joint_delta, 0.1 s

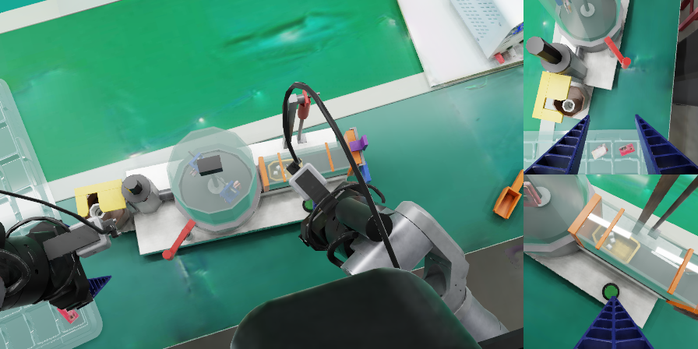R joints 3 -16 26 -134 -4 88 -88, 299 -122 72, 48 18 -86, 46 -89 7, 0. L joints -13 67 -9 -120 85 78 138, 299 226 156, 7 -46 -88, -99 -13 -1, 59. Camera 138 21 1119, 22 -7 -97, -29 -96 0

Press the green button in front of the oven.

R480484514509493507528500 L500500500500500500500501
